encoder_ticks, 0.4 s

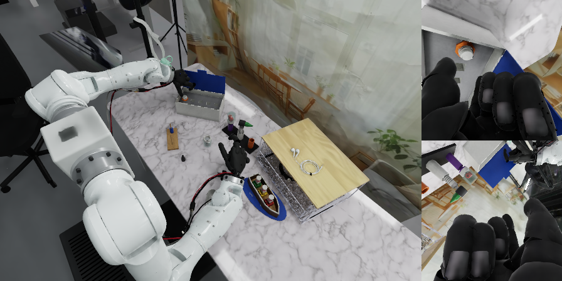R joints -95 -75 74 -86 -30 -36 -8, 429 -30 217, 0 98 22, -98 4 -17, 29, tips 0 -123 193, 17 -152 190, 11 -119 114, 15 -111 103, 21 -115 96. L joints 71 -34 -65 -80 58 -13 -23, 524 429 123, 0 0 -100, 99 12 0, 46, tips -39 127 204, -29 176 203, -11 118 119, -7 114 105, 2 117 92. Camera 42 -428 964, 37 47 -80, 79 -61 0
971,1196,2885,1067,1704,1633,1961,29,0,-123,193,17,-152,190,11,-119,114,15,-111,103,21,-115,96,2861,1662,1307,1134,2711,1902,1790,46,-39,127,204,-29,176,203,-11,118,119,-7,114,105,2,117,92

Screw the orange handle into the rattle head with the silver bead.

971,1196,2885,1067,1704,1633,1961,32,0,-123,193,17,-152,190,11,-119,114,15,-111,103,21,-115,96,2863,1656,1311,1145,2719,1903,1803,35,-33,132,203,-25,170,202,-11,118,119,-7,114,105,2,117,92
